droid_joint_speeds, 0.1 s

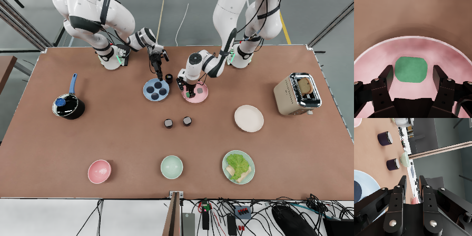R joints 23 40 62 -151 -122 67 81, 261 -99 161, 97 25 -7, 12 -21 97, 26. L joints -68 24 11 -135 -12 160 23, 298 103 16, 2 -3 -100, -94 -33 -1, 62. Camera 822 24 940, -33 -1 -94, 0 100 -1

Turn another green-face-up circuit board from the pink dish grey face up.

[0.27, -0.15, -0.27, 0.10, 0.06, 0.16, -1.90, 0.71, 0.01, 0.03, -0.02, 0.01, -0.01, 0.02, 0.01, 0.29]
